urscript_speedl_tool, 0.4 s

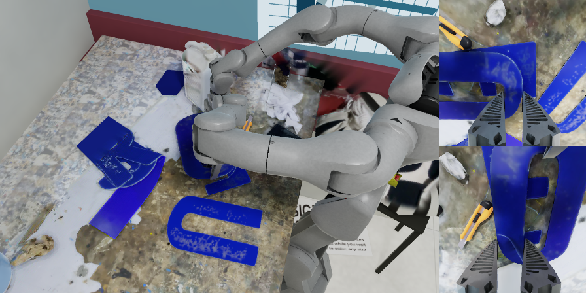R -7 1166 1007, -6 98 20, -97 -1 -24, 70. L -24 1166 781, -17 99 -4, 24 0 -97, 49. Camera 1210, 0 79 61, 100 -1 0

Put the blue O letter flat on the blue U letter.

speedl(in_tool([-0.004, 0.000, -0.024, 0.01, -0.01, 0.01]), a=5) # right
rq_move(56) # right
speedl(in_tool([-0.004, 0.003, -0.002, 0.00, 0.00, 0.00]), a=5) # left
rq_move(169) # left
